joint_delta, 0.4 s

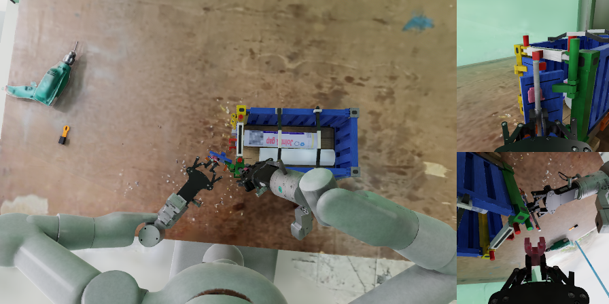R joints 103 44 -75 -115 -3 -57 64, 326 -1 312, 15 49 -86, -73 64 24, 12. L joints -50 63 118 -124 -28 -35 56, 343 90 128, 86 -51 2, -51 -86 0, 9. Camera 265 32 1150, 12 2 -99, 16 -99 0

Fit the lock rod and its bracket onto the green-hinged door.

R500500500500500500500488 L523504477502501503490491
